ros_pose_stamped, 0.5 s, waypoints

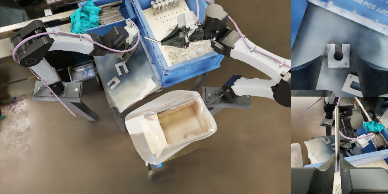R 134 -79 251, -13 98 -13, 98 15 12, 8. L 205 87 22, 47 -45 -76, -69 -72 0, 73. Camera -294 -30 1024, 26 1 -97, 4 -100 0
right_pose: {position: {x: 0.1339, y: -0.0795, z: 0.2515}, orientation: {x: -0.459, y: -0.595, z: -0.465, w: 0.469}}
right_gripper: {position: 0.0084}
left_pose: {position: {x: 0.2049, y: 0.0875, z: 0.0221}, orientation: {x: 0.870, y: -0.351, z: 0.320, w: 0.130}}
left_gripper: {position: 0.0730}

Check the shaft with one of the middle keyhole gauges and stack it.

right_pose: {position: {x: 0.1341, y: -0.0792, z: 0.2525}, orientation: {x: -0.459, y: -0.595, z: -0.465, w: 0.468}}
right_gripper: {position: 0.0000}
left_pose: {position: {x: 0.2053, y: 0.0860, z: 0.0208}, orientation: {x: 0.871, y: -0.351, z: 0.320, w: 0.130}}
left_gripper: {position: 0.0735}
